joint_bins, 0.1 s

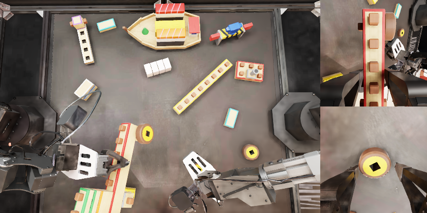R joints 24 18 19 -1 52 -16, -153 -111 23, -1 2 -100, 77 64 0, 58. L joints -24 -22 36 25 41 -126, -97 117 215, -3 -66 -75, 1 -75 66, 31. Camera -29 15 697, 13 0 -99, -1 -100 0

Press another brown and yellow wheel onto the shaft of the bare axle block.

128 129 127 128 129 128 255 128 128 128 128 128 128 0
